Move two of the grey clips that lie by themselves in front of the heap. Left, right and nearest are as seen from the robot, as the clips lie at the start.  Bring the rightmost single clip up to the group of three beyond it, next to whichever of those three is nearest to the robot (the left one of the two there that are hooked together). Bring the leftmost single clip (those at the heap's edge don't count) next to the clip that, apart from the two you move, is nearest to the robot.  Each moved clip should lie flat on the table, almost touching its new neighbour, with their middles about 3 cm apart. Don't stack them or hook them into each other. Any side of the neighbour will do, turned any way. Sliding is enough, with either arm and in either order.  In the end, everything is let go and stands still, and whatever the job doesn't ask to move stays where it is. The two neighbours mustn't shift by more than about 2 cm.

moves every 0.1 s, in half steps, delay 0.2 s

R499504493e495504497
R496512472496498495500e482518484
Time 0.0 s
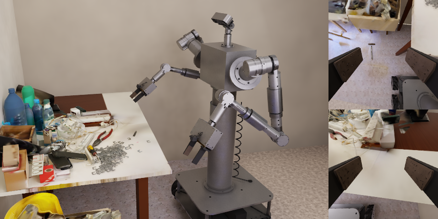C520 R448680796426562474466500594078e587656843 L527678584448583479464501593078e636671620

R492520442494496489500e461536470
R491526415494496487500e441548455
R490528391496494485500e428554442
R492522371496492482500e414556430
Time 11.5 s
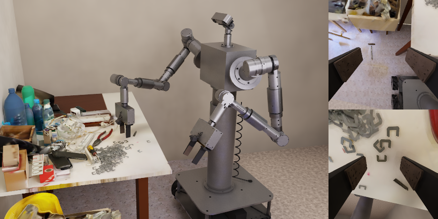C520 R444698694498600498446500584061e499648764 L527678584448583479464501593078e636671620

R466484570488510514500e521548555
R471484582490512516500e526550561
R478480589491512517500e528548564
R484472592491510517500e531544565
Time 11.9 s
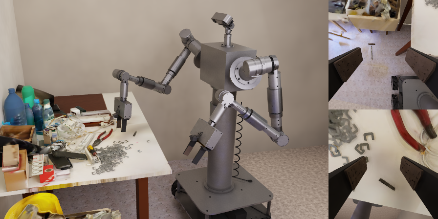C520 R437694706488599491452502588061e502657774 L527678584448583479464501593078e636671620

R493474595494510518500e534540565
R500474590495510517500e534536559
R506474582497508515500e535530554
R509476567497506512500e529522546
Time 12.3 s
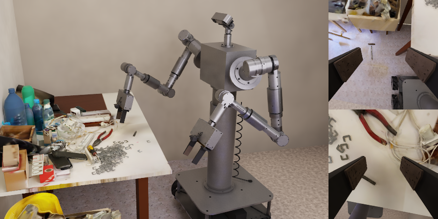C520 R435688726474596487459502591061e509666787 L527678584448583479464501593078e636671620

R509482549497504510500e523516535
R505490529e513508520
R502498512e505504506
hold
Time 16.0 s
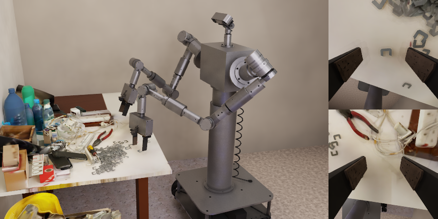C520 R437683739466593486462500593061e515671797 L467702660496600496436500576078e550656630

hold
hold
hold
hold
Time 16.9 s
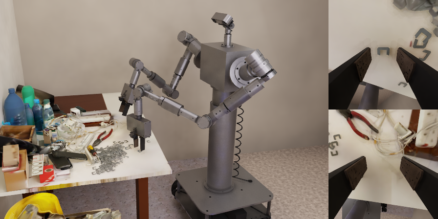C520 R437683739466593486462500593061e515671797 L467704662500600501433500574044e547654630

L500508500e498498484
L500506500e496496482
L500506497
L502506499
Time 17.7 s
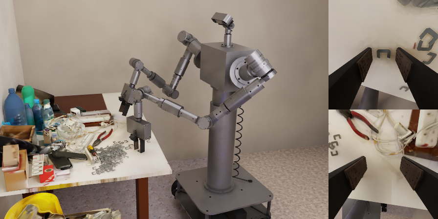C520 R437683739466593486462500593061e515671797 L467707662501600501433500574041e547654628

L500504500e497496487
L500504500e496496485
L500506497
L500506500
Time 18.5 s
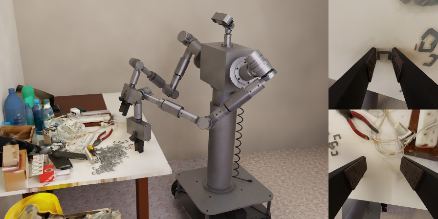C520 R437683739466593486462500593061e515671797 L467708662500600501433499574025e547654626

L501502502500500500494
L500502500500500500494
L500502500500500500504
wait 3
L502494499
L500488500
L503494510500496500500
L509500521500492500500
L510502525500490500500
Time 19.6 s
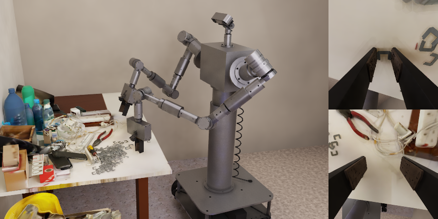C520 R437683739466593486462500593061e515671797 L467708662500600501432500573024e547654627

L510502528500490500500
L510500528500492500500
L507500515e495496494
L507500515500496500500e495494491
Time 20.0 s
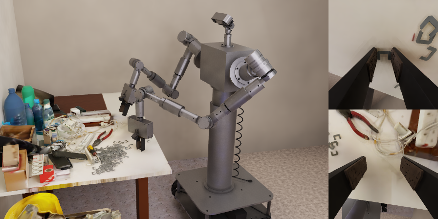C520 R437683739466593486462500593061e515671797 L469708667500600501427499568024e548654629

L508500519500492500500
L507500522500492500500
L507500522500494500500
L508500519500494500500
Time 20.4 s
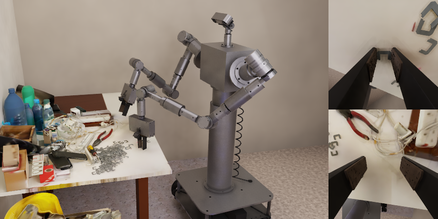C520 R437683739466593486462500593061e515671797 L470708671500600501424500565024e548654630

L506500518500494500500
L506500513e494494492
L504500512500496500500e490492487
L503502510
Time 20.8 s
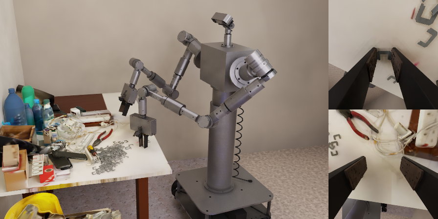C520 R437683739466593486462500593061e515671797 L472708675500600501421500561024e548654632

L503500510500496500500
L503500510
L505500509500498500500
L505500509500496500500
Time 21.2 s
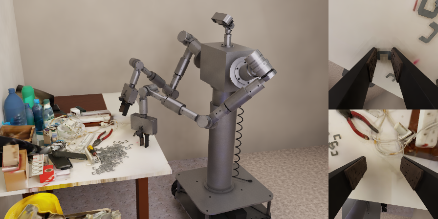C520 R437683739466593486462500593061e515671797 L473708677500600501419500559024e547653631

L503500508e491492489
L502500506e490490487
L501500504500498500500
L502500506
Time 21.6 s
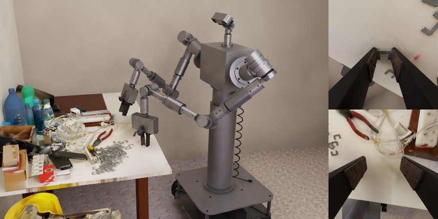C520 R437683739466593486462500593061e515671797 L474708680501600501418500558024e547653631

L502500506
L501500504499498498500
L502500506e491492492
L502500506e493494488
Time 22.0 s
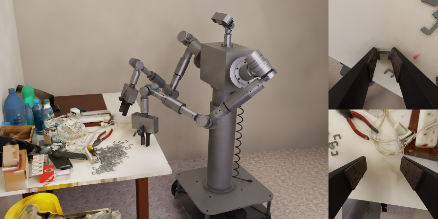C520 R437683739466593486462500593061e515671797 L474708680500600501417500556024e547653631

L501500504500498500500
L501500504
L502500506
L502500506500498500500
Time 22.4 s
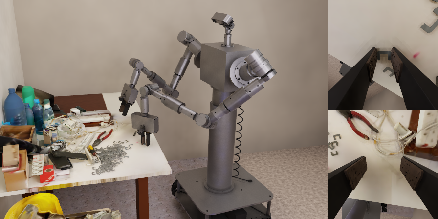C520 R437683739466593486462500593061e515671797 L474708681501600500416501555024e545652630

L502500506
Le497496490
Le496496488
hold
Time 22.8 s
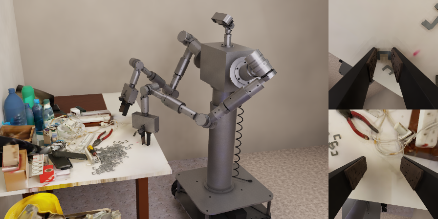C520 R437683739466593486462500593061e515671797 L475708683501600501416501554024e546652631

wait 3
L501500502
L502500506
L501500507
L501500504
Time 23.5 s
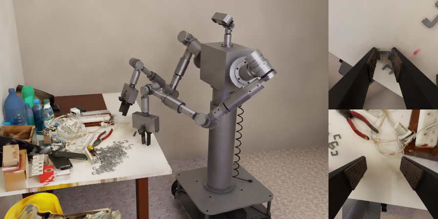C520 R437683739466593486462500593061e515671797 L475708683501600500416501554024e545651630

L500500503500498500514
L500500500500498500510
L501500502
hold
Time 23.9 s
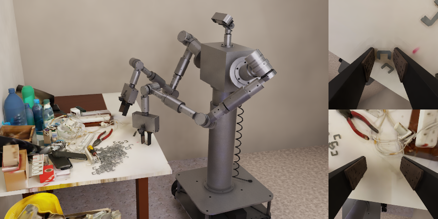C520 R437683739466593486462500593061e515671797 L475708684501600500416501554034e545651630

Le495496491
Le497496492
hold
L500492500
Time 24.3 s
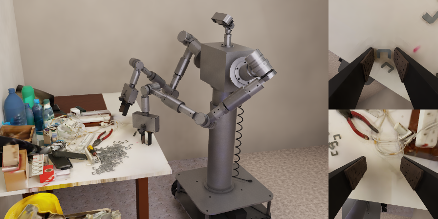C520 R437683739466593486462500593061e515671797 L475708684501600500416501554034e544651630

L500482500
L500476500500500500525
L500474500500500500525
L500472500500500500508
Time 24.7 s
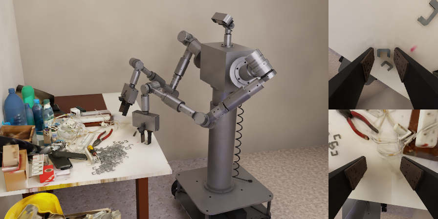C520 R437683739466593486462500593061e515671797 L475706684501600500416500554043e544650630

L500472500
L500472500
L498472501e487486487
L498472501e484484487
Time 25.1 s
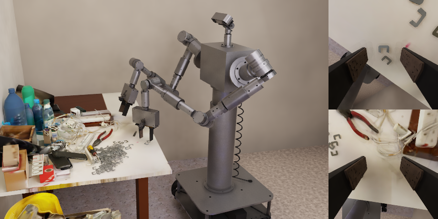C520 R437683739466593486462500593061e515671797 L475700684501600500416500554059e542648630

L499476498
L500488500
hold
hold
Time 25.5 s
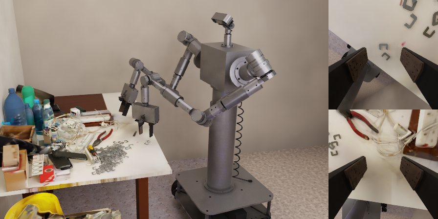C520 R437683739466593486462500593061e515671797 L475695684501600500416500554059e540646628

hold
hold
hold
hold
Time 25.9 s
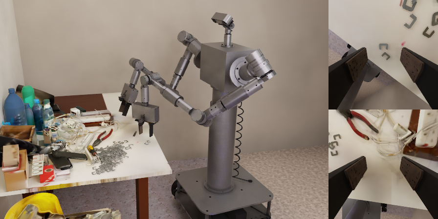C520 R437683739466593486462500593061e515671797 L475694684501600501416500554059e540646628

hold
hold
hold
hold
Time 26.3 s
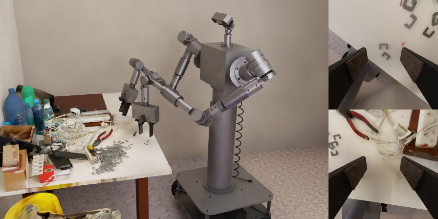C520 R437683739466593486462500593061e515671797 L475694684501600501416500554059e540646628

hold
hold
hold
hold
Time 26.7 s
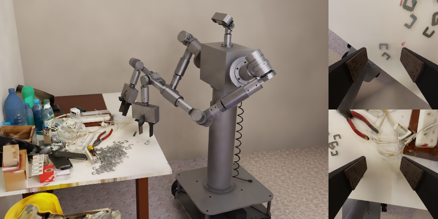C520 R437683739466593486462500593061e515671797 L475694684501600501416500554059e540646628

hold
hold
hold
hold
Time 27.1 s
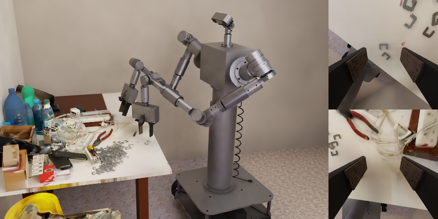C520 R437683739466593486462500593061e515671797 L475694684501600501416500554059e540646628

done
